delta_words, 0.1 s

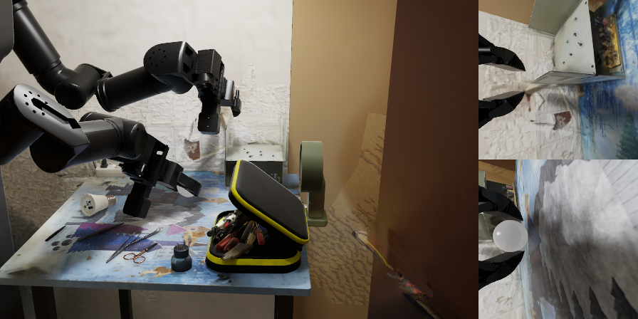R -134 485 1205, 39 62 68, -86 -2 50, 55. L -35 316 1349, 16 57 81, -98 0 19, 38. Camera 515, 0 32 95, 100 0 0

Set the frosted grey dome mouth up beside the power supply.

R right 1 down 6 near 2 tipnear 1 ccw 1 close 7 L right 0 tipaway 0 open 1
